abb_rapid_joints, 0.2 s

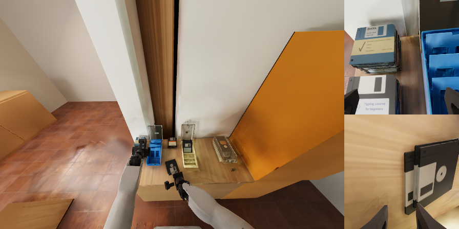R joints -3 -24 53 95 65 -34 36, 432 20 31, 60 19 -78, 75 22 63, 29. L joints -5 9 1 -96 1 39 0, 602 300 145, 79 8 -61, 0 -99 -14, 89. Torso joints -76. Base. Camera 156 59 883, 77 -1 -64, -1 -100 0
T_ROB_R: MoveAbsJ [-3.0,-23.6,53.5,95.2,65.0,-34.3,36.2], vmax, fine, tool0;
T_ROB_R: g_MoveTo 29.3;
T_ROB_L: MoveAbsJ [-5.2,9.0,0.9,-96.5,0.6,39.0,0.4], vmax, fine, tool0;
T_ROB_L: g_MoveTo 89.2;
Set_torso [-76.1];
Set_base [0.0,0.0,0.0];

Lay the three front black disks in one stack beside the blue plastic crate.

T_ROB_R: MoveAbsJ [-1.6,-25.8,53.8,100.0,66.2,-35.9,37.3], vmax, fine, tool0;
T_ROB_R: g_MoveTo 50.0;
T_ROB_L: g_MoveTo 89.0;
Set_base [-0.2,-0.2,0.0];
